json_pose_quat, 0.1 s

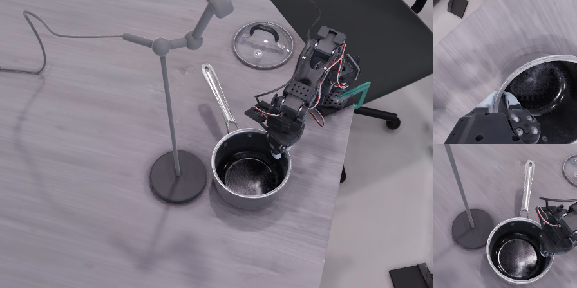R 181 119 63, 1 0 -100, 98 21 1, 9. Camera 529 541 990, -23 -46 -86, -90 44 0
{"arm": {"position": [0.181, 0.119, 0.063], "rotation": [0.004, 0.629, 0.778, 0.005], "gripper": 0.009}}

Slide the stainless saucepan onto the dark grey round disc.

{"arm": {"position": [0.190, 0.133, 0.063], "rotation": [0.004, 0.630, 0.776, 0.002], "gripper": 0.000}}
